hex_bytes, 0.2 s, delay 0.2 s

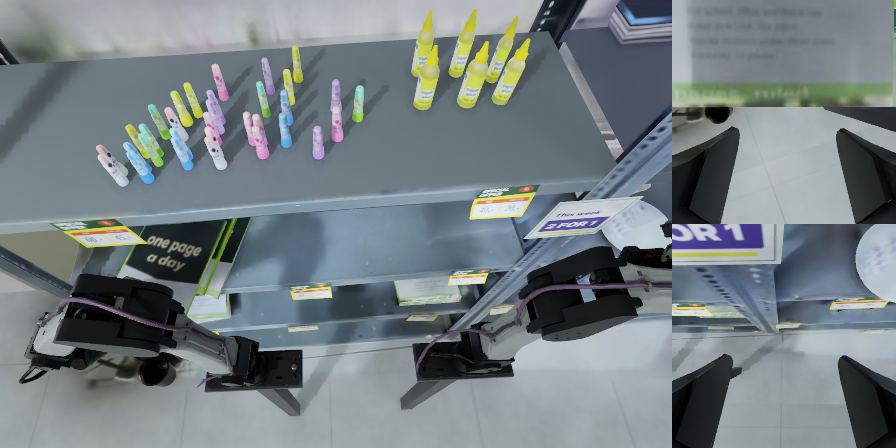R 548 708 305, -3 56 83, 100 -3 5, 87. L -439 903 259, 23 71 67, 96 -4 -29, 80. Camera 931, -1 87 50, 100 1 0

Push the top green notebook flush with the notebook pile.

8008008008008008000008337638427FA8087F2142
